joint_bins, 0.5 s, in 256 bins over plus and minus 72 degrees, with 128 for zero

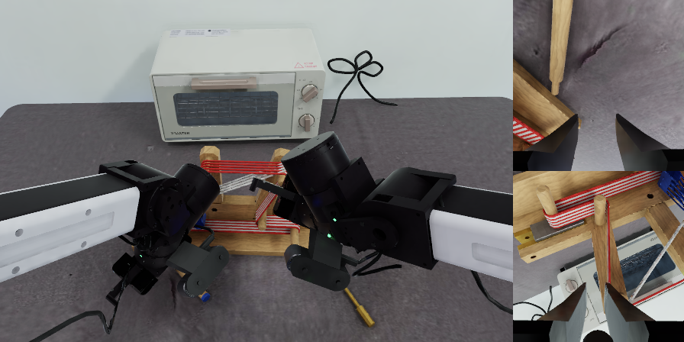R joints 46 91 68 -20 23 -128, 362 -40 174, 75 20 -64, 12 90 41, 14. L joints -31 100 70 -52 -25 95, 326 188 65, 31 29 -91, -81 58 -9, 32. Camera -38 32 606, 73 -3 -69, -3 -100 0

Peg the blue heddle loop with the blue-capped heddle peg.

111 126 141 111 132 125 42 97 146 131 126 99 115 92
